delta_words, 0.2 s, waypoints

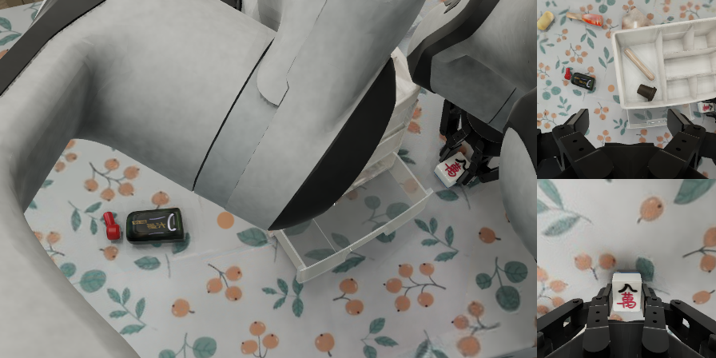R 266 848 401, -17 98 -11, 53 0 -85, 30. L 11 547 309, -11 96 24, 92 0 40, 85. Camera 876, 0 91 41, 100 0 0

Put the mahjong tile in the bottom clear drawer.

R near 1 tipaway 0 close 30 L left 4 up 4 near 4 tipnear 1 cw 2 close 1
